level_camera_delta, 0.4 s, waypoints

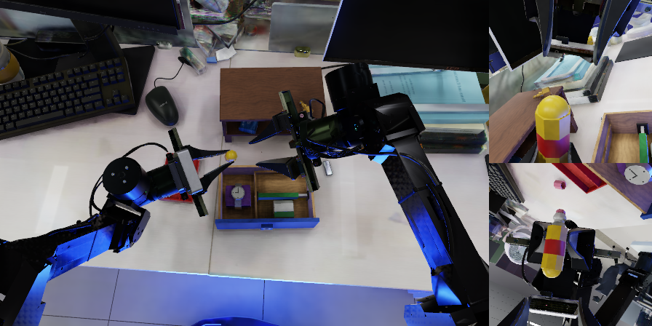R 22 552 241, -86 51 -2, 31 49 -81, 37. L -36 611 255, 93 -2 37, 35 36 -86, 19. Camera 769, 0 93 37, 100 0 0

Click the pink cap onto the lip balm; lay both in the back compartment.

R500498499501500501499 L510488497518506499481
